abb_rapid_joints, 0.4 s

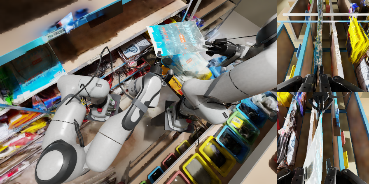R joints -49 11 2 -130 57 67 121, 385 -366 636, 13 99 0, 0 0 100, 37. L joints -1 -78 -86 -162 41 162 -35, 289 -74 628, 100 -9 0, 0 1 -100, 6. Camera -167 12 1167, 32 2 -95, 12 -99 2
T_ROB_R: MoveAbsJ [-48.7,11.0,1.5,-130.0,56.9,66.6,121.1], vmax, fine, tool0;
T_ROB_R: g_MoveTo 36.8;
T_ROB_L: MoveAbsJ [-1.1,-78.3,-86.1,-161.6,41.3,162.4,-35.1], vmax, fine, tool0;
T_ROB_L: g_MoveTo 6.0;

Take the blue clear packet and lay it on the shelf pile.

T_ROB_R: MoveAbsJ [-49.0,10.9,1.3,-130.1,57.0,66.6,121.2], vmax, fine, tool0;
T_ROB_R: g_MoveTo 44.1;
T_ROB_L: MoveAbsJ [-0.9,-78.4,-85.9,-162.0,41.1,162.5,-35.5], vmax, fine, tool0;
T_ROB_L: g_MoveTo 0.4;
